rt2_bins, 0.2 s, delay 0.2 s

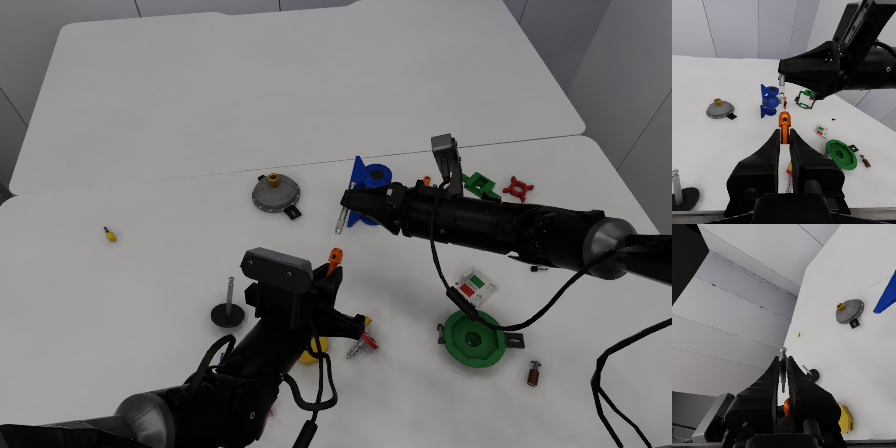R 393 -21 231, 48 86 -18, 31 -35 -88, 7. L 316 20 180, 78 -51 -35, -48 -86 17, 9. Camera 14 44 688, 60 -6 -80, -10 -99 0

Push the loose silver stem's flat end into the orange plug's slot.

0 128 128 128 128 129 128 255 128 128 128 128 128 128 255
